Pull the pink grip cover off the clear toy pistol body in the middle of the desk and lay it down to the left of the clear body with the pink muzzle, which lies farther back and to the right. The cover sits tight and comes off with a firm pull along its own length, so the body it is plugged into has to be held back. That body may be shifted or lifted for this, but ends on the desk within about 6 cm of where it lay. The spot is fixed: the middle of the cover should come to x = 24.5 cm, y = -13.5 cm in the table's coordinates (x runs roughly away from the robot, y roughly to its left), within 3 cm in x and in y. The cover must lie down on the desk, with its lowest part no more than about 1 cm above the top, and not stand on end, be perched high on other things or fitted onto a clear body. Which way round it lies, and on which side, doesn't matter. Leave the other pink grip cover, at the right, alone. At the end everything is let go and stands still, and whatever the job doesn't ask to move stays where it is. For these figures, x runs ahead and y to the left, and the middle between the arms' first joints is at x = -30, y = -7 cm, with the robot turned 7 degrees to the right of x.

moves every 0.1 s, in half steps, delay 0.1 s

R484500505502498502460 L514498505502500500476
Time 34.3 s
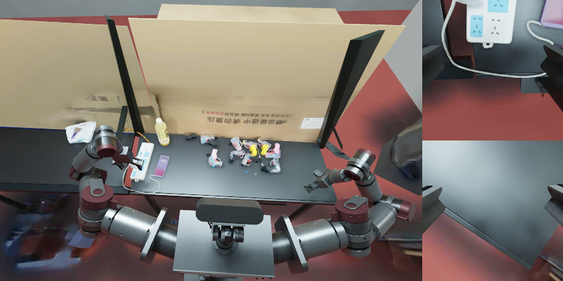C558 R637777362501596528579482559083e681733323 L405775374502600501600498496082e365729350

R470502509502500506460 L530498507504502500476
R437500523507498512460 L561496515508504498484e517476527
R411498532509494514460e470504543 L585492524510506498500e530466539
R388498539511492518462e462504552 L602488533514506499500
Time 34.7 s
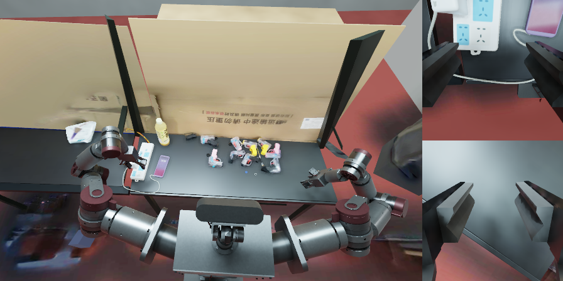C558 R624777366493595532579485560023e676735329 L415773378502600506600498496058e371726356

R380494546515492519477 L618486537516508497500
R374496542513492519500 L626488536516510497500e585476552
R372500540513490519500 L626492534516508497500e584472544
R368502536513490519500 L624498536518508499500
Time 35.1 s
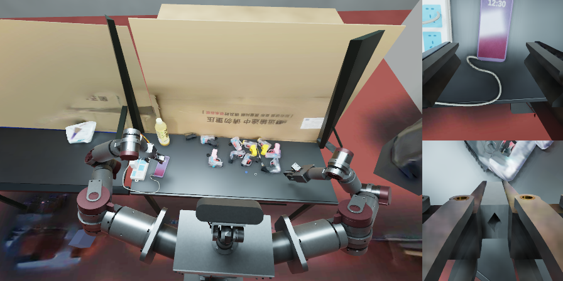C558 R598776375478588541576489564000e665739337 L440771386504598519599498490058e386722365

R369506530511492520500 L624504534516508499500
R369510524513492521500 L624508532516510497500
R369512522515490523500 L626514532518510497500
R371516518517490525500 L624518532518508497500
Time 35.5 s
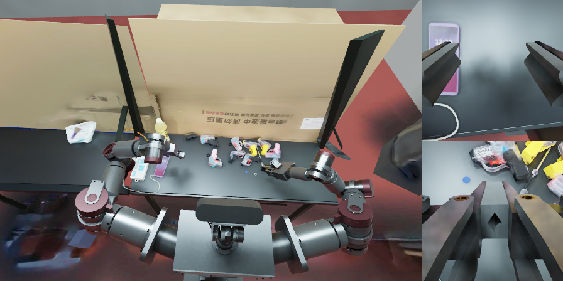C558 R574776382464580548574493567000e655746340 L462772394506595530599498485058e402720370

R371520514515490525500e460556460 L622522530516508499500
R372524510513490523500e456556458 L620524530516508499500
R372526506513492523500 L619524528516508497500
R384524505513492519500 L607524523514506497500
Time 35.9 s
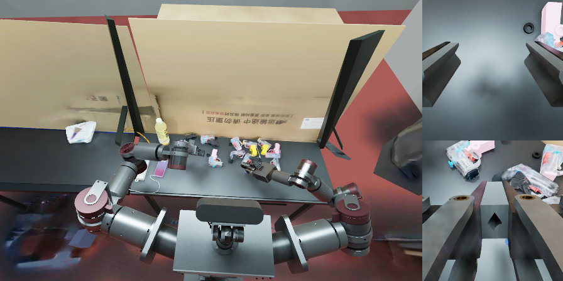C558 R546778386446565554569497572000e647755333 L487777402509591541598499480058e420720369

R396522503511492518500 L595522520512506499500
R416518502509494516500 L579518514508506500500
R434516503507496512500 L565514511508504498500
R454512502504498508500 L542510506
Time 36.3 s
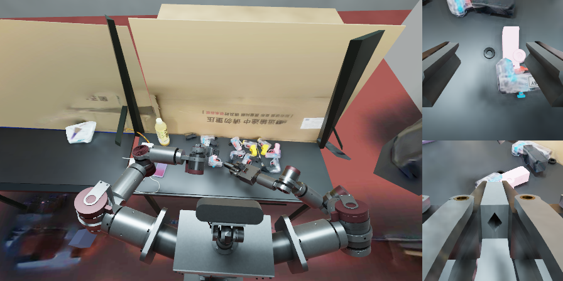C558 R525781387436552556565500576000e640761328 L504781408511587548597500477058e432719367

R472510499502498504500 L528508501
R488510499 L516504499
R498508500 L508502496
R502506500 L504504494
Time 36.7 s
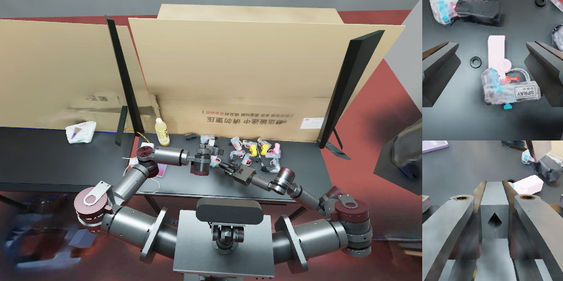C558 R520782387433549556564500577000e638763326 L509781409512586550597500476058e436719365

R502506500 L504504494
R502506500 L504504494
R502504500
hold
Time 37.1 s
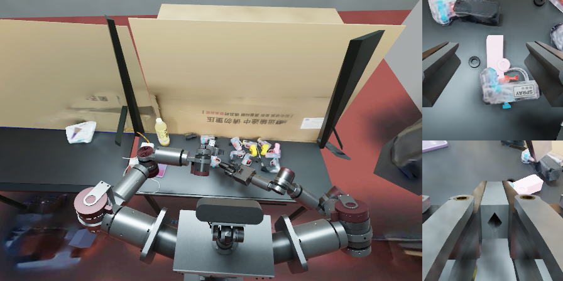C558 R520782387433549556564500576000e637763326 L510781409512586550597500476058e437719365

hold
hold
R496506506 L502508504502500500483
R490510510 L502514510502500500483
R481518521 L507530518500500500490
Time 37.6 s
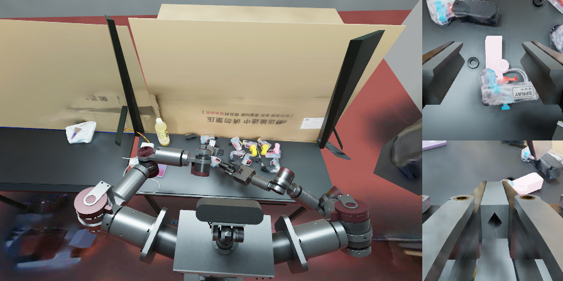C558 R520784388434550556565500576000e637763326 L510782409512585550597500476048e437719365

R473528529 L509544526
R474532533 L509548524
R471530531 L509550522
R479528521 L507546512
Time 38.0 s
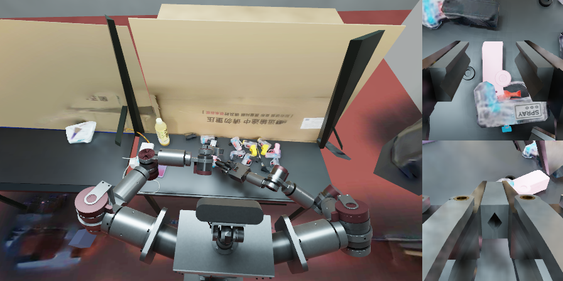C558 R515790394434550556565500576000e634763328 L512791415512585550597500476042e438722364

R485528513 L502540504
R492528506 L500534500e502502498
R498524502 L500528500e500500500
R500516500 L498516502
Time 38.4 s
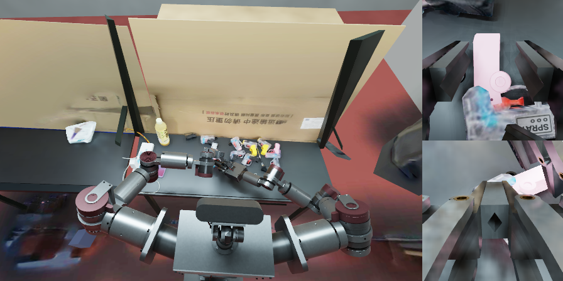C558 R512795397434549556565500576000e631763328 L513799415513586550597500475042e439724362

R500510500 L498510500
R500504500 L500506500
hold
hold
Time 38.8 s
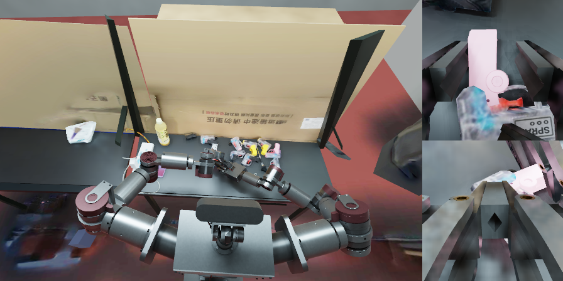C558 R512796397433549556565500576000e631764327 L513801415513586550597500475042e439725362

hold
hold
R502508498 L492500504500500500460
R502512498 L486502509500500500460
R504514498 L490502506500500500471
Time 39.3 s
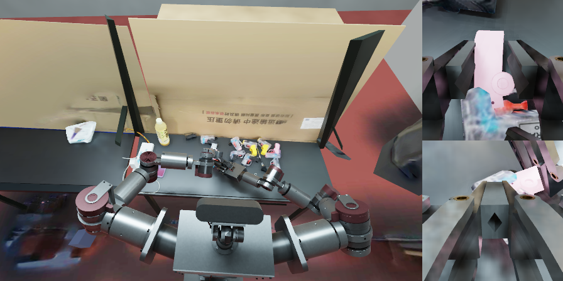C558 R511797397433548557564500577000e632764327 L512801416512586550597500475023e438725362

R504514498 L496500502500500500478
R504512498 L498500500500500500478
R504512496 L500500500500500500478
R504510496 L500500502
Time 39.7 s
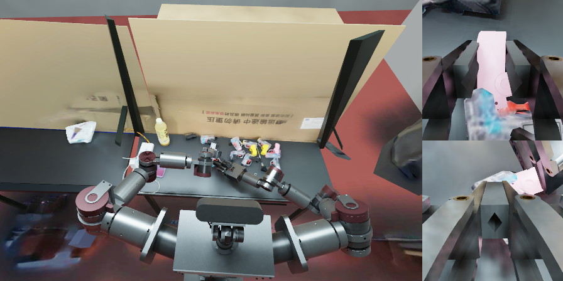C558 R511797397432547557564499577000e632764327 L512801416513586550597500475023e437725363

R504508498
R504508498
R504510498
R504510498
R504510498
R504508498
R504508496
R504510496 L500500502
R504512498 L502500504
R504510498 L502500508
R504510498 L505500512
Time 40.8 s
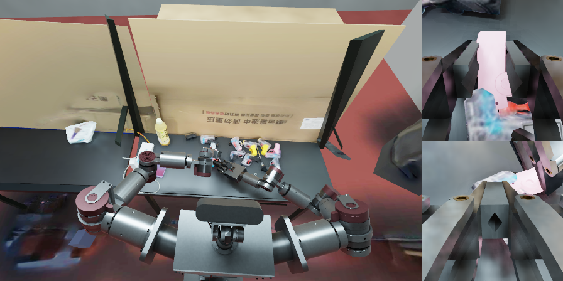C558 R511797398432546557564499577000e632764326 L512801417513586550597500475022e437725363

R504510496 L505500516
R504510496 L505498516
R500500500500500500500 L500500500
L500500500
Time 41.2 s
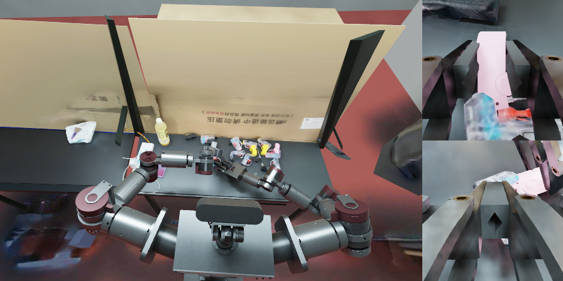C558 R511797398432546557564499577000e632764326 L513801419513586550597500475022e438724362

R502504500
R502502500
R502500500
R502498500
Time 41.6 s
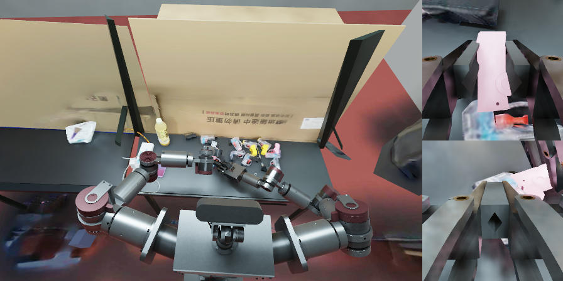C558 R511797397432547557564500577000e632764326 L513801419514585550597499475022e438724362

hold
hold
hold
L502500508
L505500518
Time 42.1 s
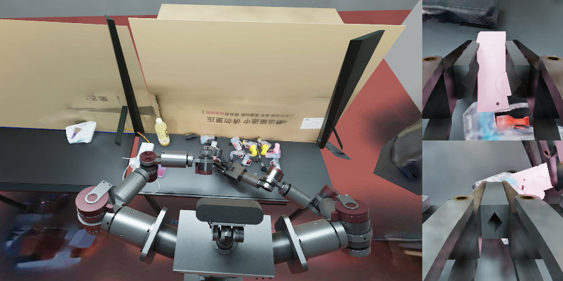C558 R511797397432547557564500577000e632764327 L512801420513586550597500475022e438724362

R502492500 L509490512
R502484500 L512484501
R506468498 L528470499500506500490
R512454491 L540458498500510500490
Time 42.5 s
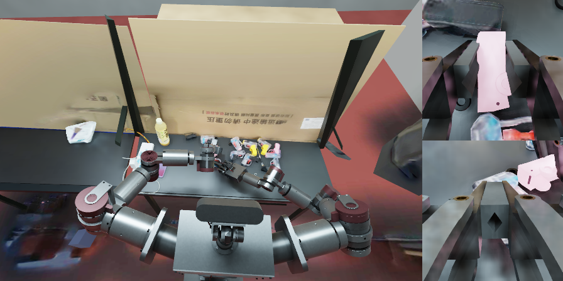C558 R512796396433549556564500577000e633764327 L514799422513586550597500475022e440722362

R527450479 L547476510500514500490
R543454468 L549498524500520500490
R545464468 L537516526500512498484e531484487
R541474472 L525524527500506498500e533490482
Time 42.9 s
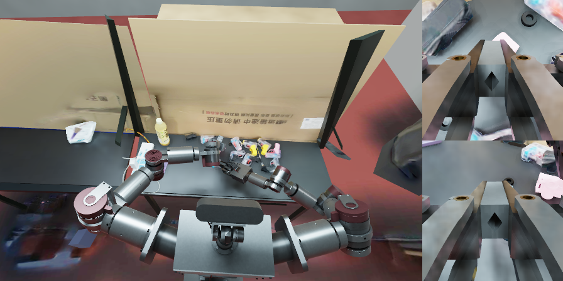C558 R518786391433549556564499577000e637763327 L522796425518586548593501464000e446718360

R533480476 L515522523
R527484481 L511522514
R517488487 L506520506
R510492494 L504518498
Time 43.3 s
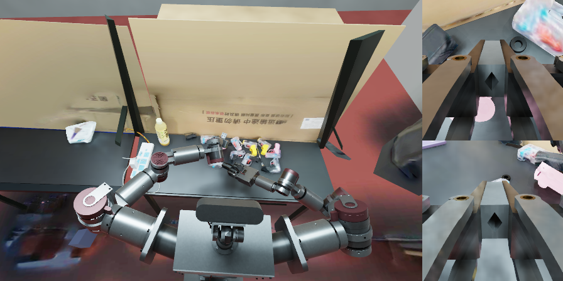C558 R524782386433549556564499577000e642763325 L528797431522584550592500460000e452717357

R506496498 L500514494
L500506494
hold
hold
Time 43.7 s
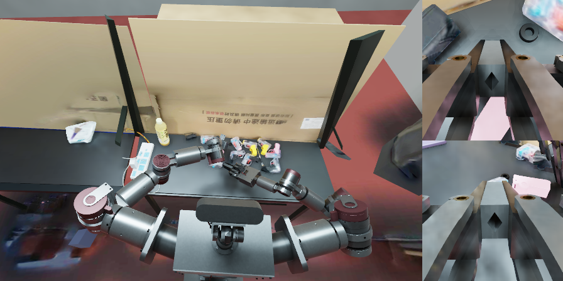C558 R526782386433549556564499577000e643762325 L526802430519586548592500462000e454718355

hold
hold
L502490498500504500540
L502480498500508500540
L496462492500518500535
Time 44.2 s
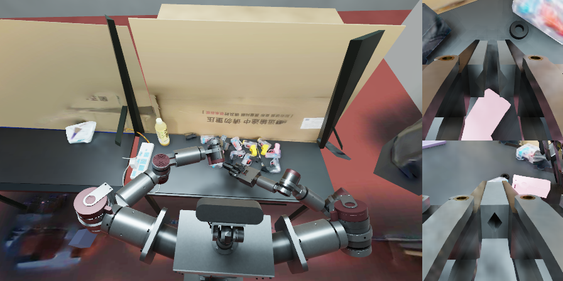C558 R526782386433549556564499577000e643762325 L527801429521586547591500459018e452718357

L491448486500526500516
L483462485502536500505
L483482479500544500500
L479496477500540500500e425496530
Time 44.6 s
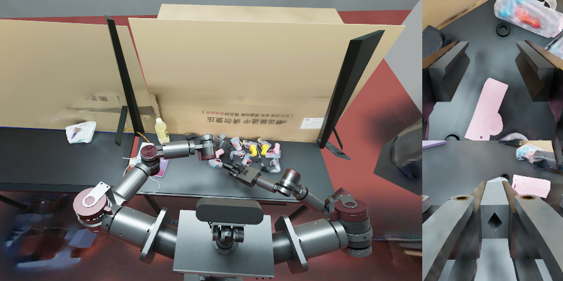C558 R526782386433549556564499577000e643762325 L526792425531586541578501438043e439715365

L479502473500536498500
L481502477500532500500
L485502481498524500500
L489502486498514500500
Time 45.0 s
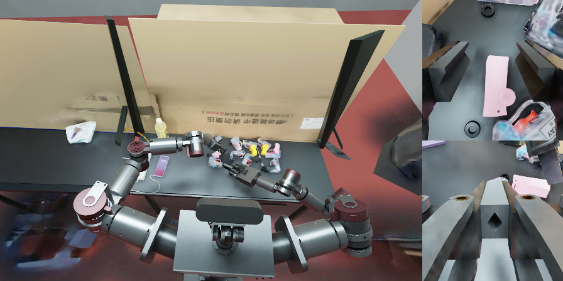C558 R526782386433549556564499577000e643762325 L523792419541586531558502419043e427715369

L494500492500508500500
L498500496
hold
hold
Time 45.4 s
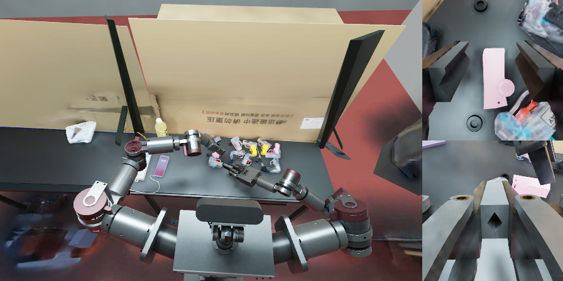C558 R526782386433549556564499577000e643762325 L522792418542586529554502416043e424715370

hold
L500508500500500500496
L500516498
L498526496
L498534496
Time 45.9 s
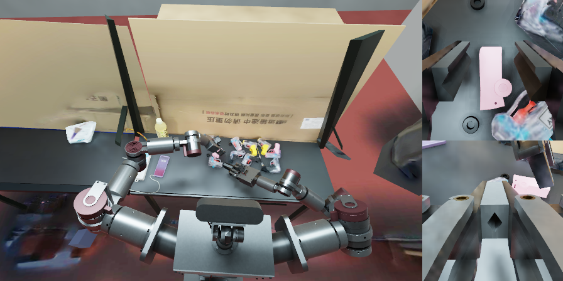C558 R526782386433549556564499577000e643762325 L522794417543586528553501415040e424717370

L498532496
L498526496
L500518498
L500512498
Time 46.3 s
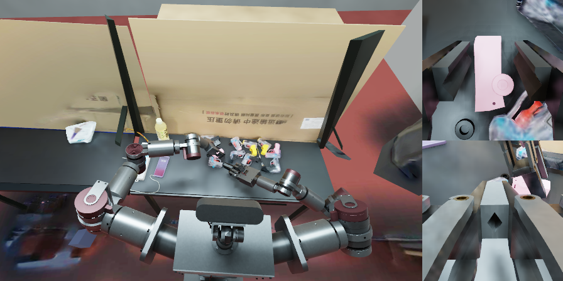C558 R526782386433549556564499577000e643762325 L522800417543586528553501415040e424720369

L500506498
hold
hold
hold
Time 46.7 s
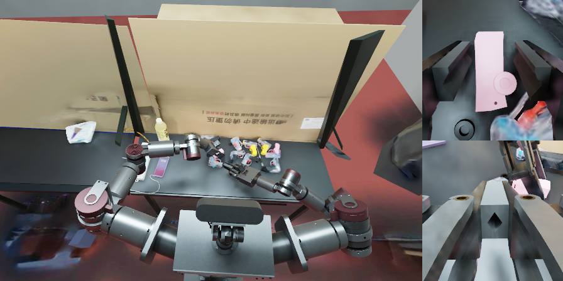C558 R526782386433549556564499577000e643762325 L522801417543586528553501416040e424720369

L500500502500498500460
L498502506500498500460
L500502504500500500474
L500500500500500500479
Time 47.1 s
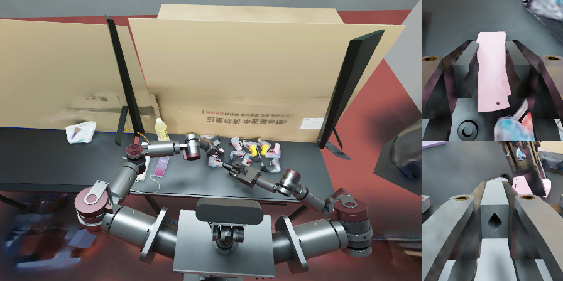C558 R526782386433549556564499577000e643762325 L521801418543586529554501416022e424720369

L500500498500500500479
L500500500500500500479
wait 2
L500492502500496500490
L502486506500494500490
L507482514500484500490
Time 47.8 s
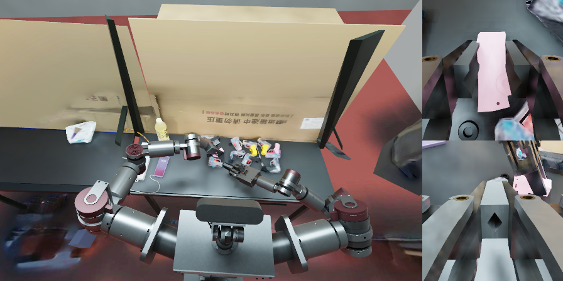C558 R526782386433549556564499577000e643762325 L521801418542586529556501417022e425720368

L511482520500474500490
L515486525502472500490
L517492527500468500490
L517498523500470500490
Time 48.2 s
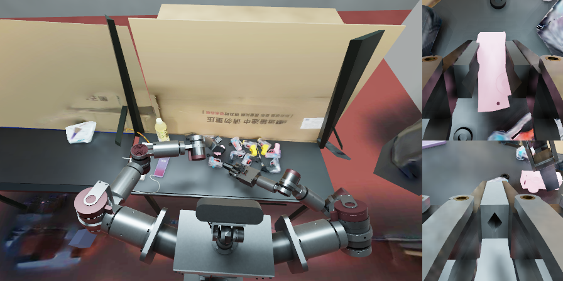C558 R526782386433549556564499577000e643762325 L523798423536586537572500430022e431719367

L517500519502474500490
L515504517502478500490
L515508515500480500490
L513510513500484500490
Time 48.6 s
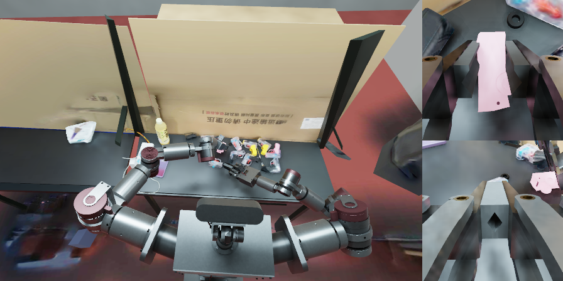C558 R526782386433549556564499577000e643762325 L525799428527586544585500447022e442718363

L514512509500488500490
L510512508500494500490
L506508504
L502504500
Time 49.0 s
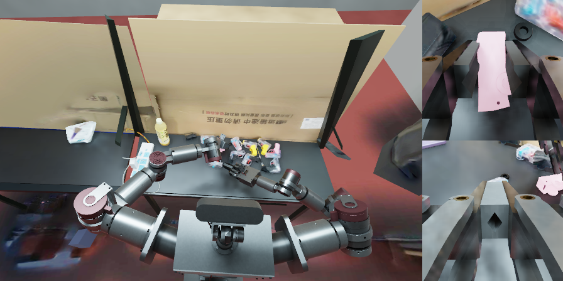C558 R526782386433549556564499577000e643762325 L526801431523586546588501453022e450718359

hold
Le504492500
Le504492500
hold
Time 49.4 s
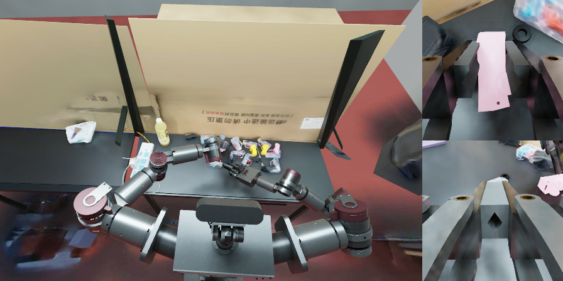C558 R526782386433549556564499577000e643762325 L527801431524585546588501453022e451717358

hold
hold
L502500498500500500515
L502500498500500500515
L500500500500500500512
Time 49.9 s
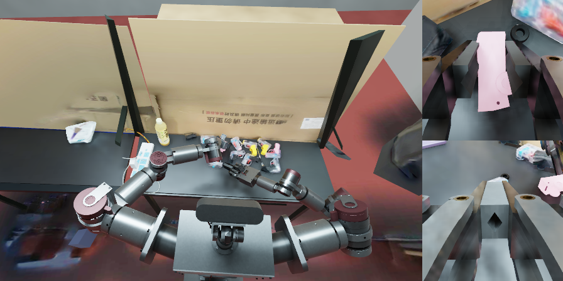C558 R526782386433549556564499577000e643762325 L527801430524585546588501453032e451717358

hold
hold
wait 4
L500490500
L500482500
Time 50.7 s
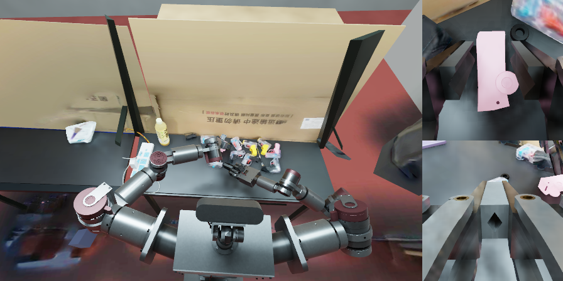C558 R526782386433549556564499577000e643762325 L528801430524586546588501453034e451717359

L496460502
L496440504
L467446514500502500500
L441458519500506500500
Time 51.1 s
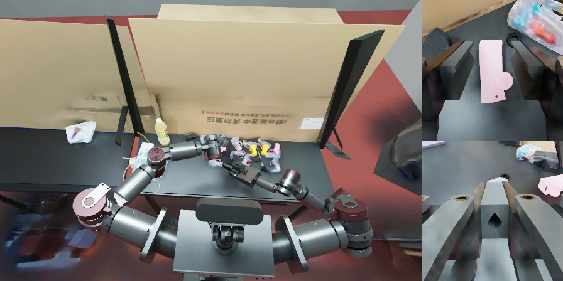C558 R526782386433549556564499577000e643762325 L527793430524586545588500452034e447713362

L433476525
L441488521500502500500
L459494514e455492518
L472496511502502500500
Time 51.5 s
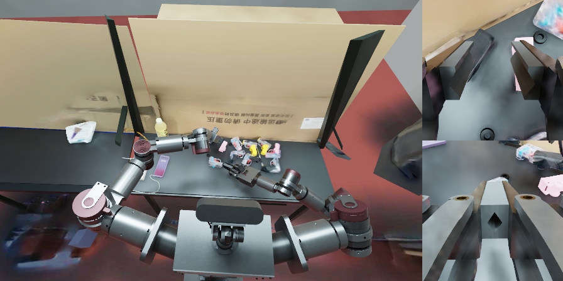C558 R526782386433549556564499577000e643762325 L515788433526586544586500449034e434711368

L486500505
L494500504
hold
hold
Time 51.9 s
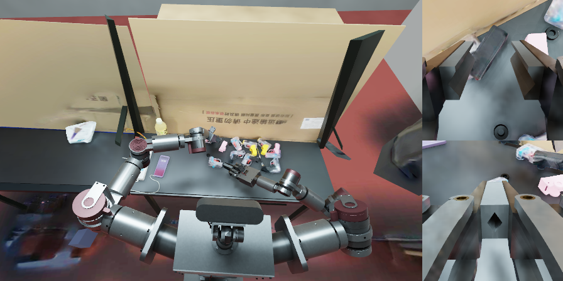C558 R526782386433549556564499577000e643762325 L512788434526586545586501449034e430711370

L500500502500500500465
L500502502500500500465
L498502504500500500478
L498502504
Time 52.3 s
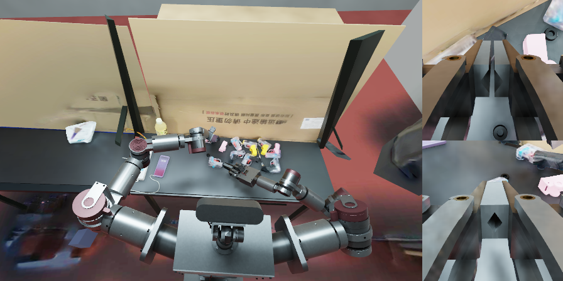C558 R526782386433549556564499577000e643762325 L513788434526586545586501448002e430711370

L498502504
L498502504
L498502504
L498504504
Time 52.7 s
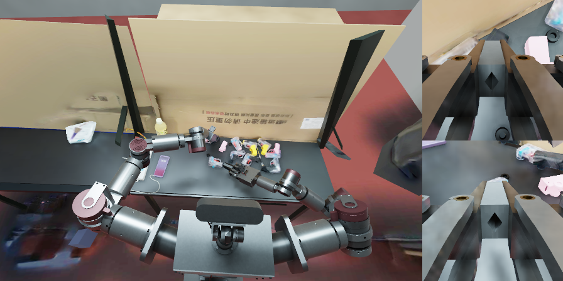C558 R526782386433549556564499577000e643762325 L512788435526585545586501448000e430711370

L500504504
L500504504
L498504504
L498504502
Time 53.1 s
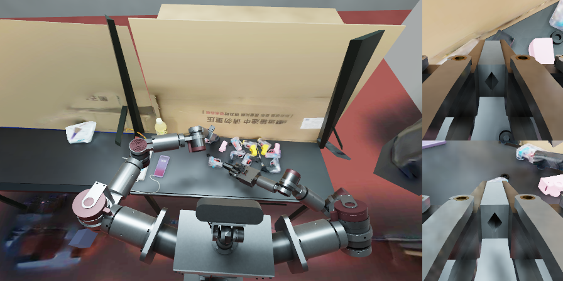C558 R526782386433549556564499577000e643762325 L512789436526585545586501449000e430711370

L498504502
L498506504
L500506504
L500504502
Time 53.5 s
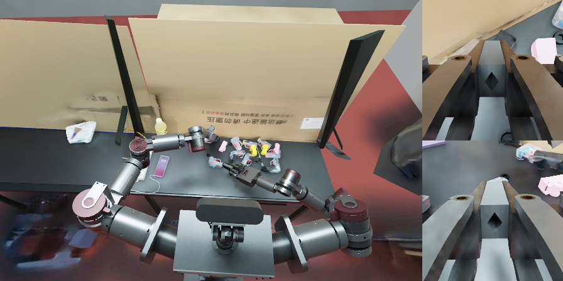C558 R526782386433549556564499577000e643762325 L511790437526585545586501449000e430711370

L500502502
L498504502
L500506502
L500506502
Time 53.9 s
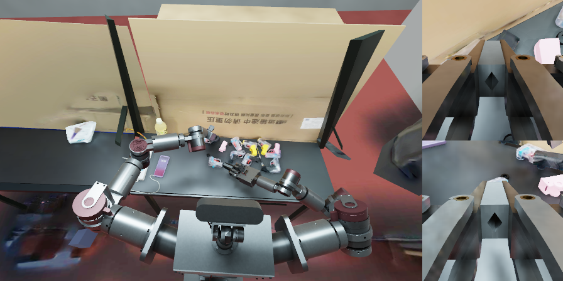C558 R526782386433549556564499577000e643762325 L511790437526585545586501449000e430711370

L500506500
L500506500
L498506502
L500506500
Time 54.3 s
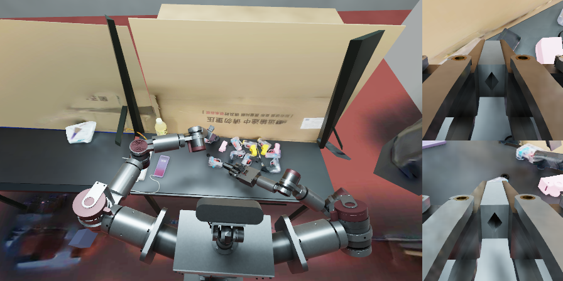C558 R526782386433549556564499577000e643762325 L511791437526586545586501449000e430712369

L500504500
L500504502
L500506502
L500506500
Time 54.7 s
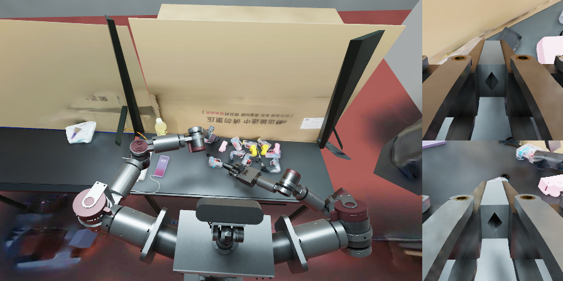C558 R526782386433549556564499577000e643762325 L511792438526586545586501449000e431712369

L500506500
L500506500
L500506500
L498504500
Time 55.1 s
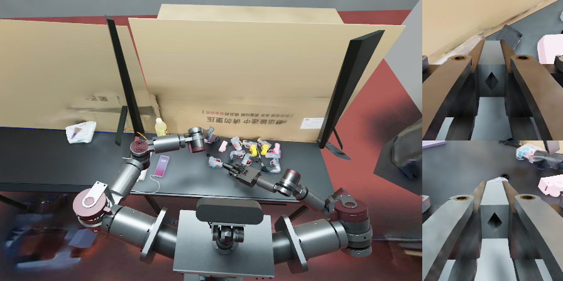C558 R526782386433549556564499577000e643762325 L511793437526586545586501449000e431713369

L500504500
L500506500
L498504502
L500500500
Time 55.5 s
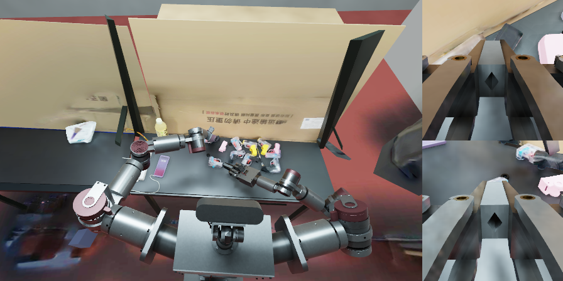C558 R526782386433549556564499577000e643762325 L511794438526585545586501449000e431713369

L500500500
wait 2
L500500498500508500500
L498500496500516500500
L498502494498524498500
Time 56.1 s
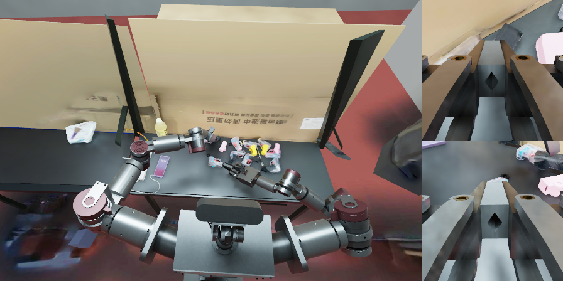C558 R526782386433549556564499577000e643762325 L512794437528585544583502445000e430713369

L496502494498528500500
L496502496500516500500
L496500496500516498500
L496500494500522500500
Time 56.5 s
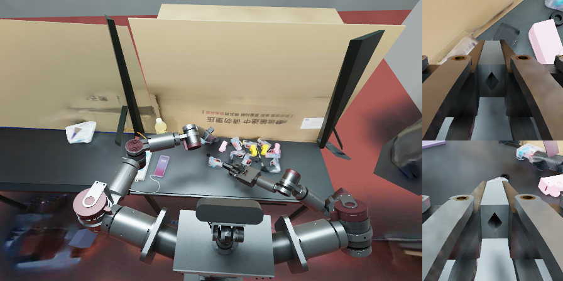C558 R526782386433549556564499577000e643762325 L512794436535585538572501431000e425714370

L496502494498520500500
L498502498498512498500
L498500498498510498500
L498500496500516500500
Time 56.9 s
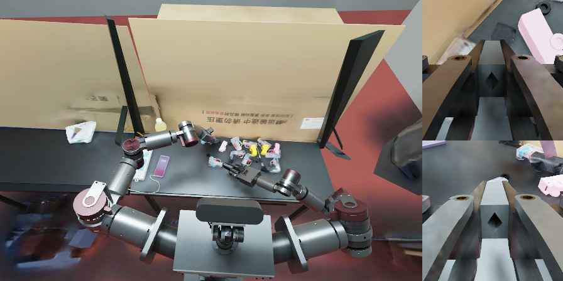C558 R526782386433549556564499577000e643762325 L512794434541585532561501421000e422714371

L498502496500516500500
L498500496500516500500
L498500496498510498500
L498502496498510498500
